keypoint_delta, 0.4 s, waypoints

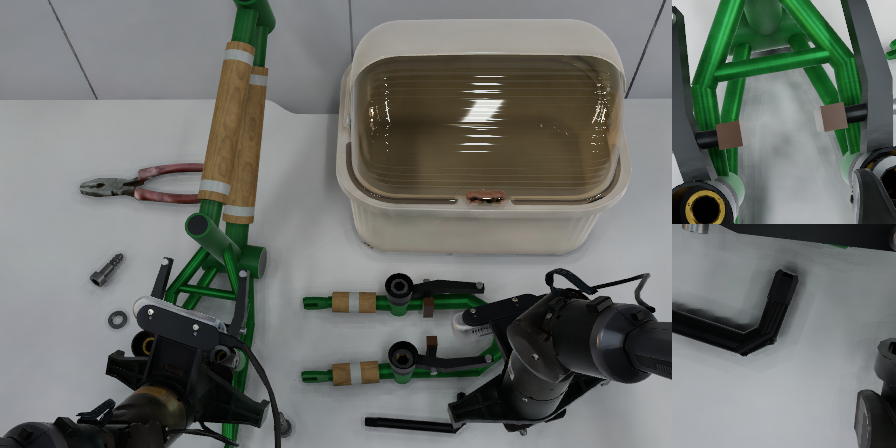R 154 804 260, 0 100 0, 97 0 26, 12. L -170 744 305, 20 72 67, 94 5 -33, 23. Camera 852, -5 84 54, 100 5 0

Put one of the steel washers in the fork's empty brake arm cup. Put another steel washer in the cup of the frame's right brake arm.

R500500500512500503489500497 L500500500514501495486499505
